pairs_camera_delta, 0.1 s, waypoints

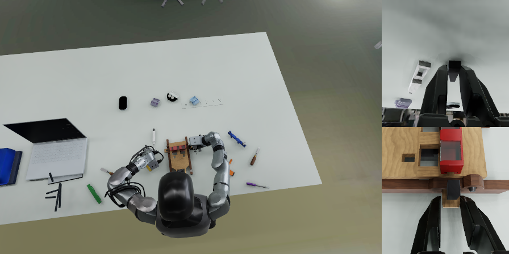R 3 118 1100, -69 37 62, -15 -91 38, 20. L -252 143 1098, -23 -5 97, -89 43 -18, 13. Camera 1083, 0 -38 -93

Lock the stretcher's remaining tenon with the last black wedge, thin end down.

R: position x=+0 y=+0 z=+0 rotation rx=-0.2 ry=-0.2 rz=+0.5 grip=-20 | L: position x=-1 y=+0 z=-2 rotation rx=+0.1 ry=+0.7 rz=-0.2 grip=-13
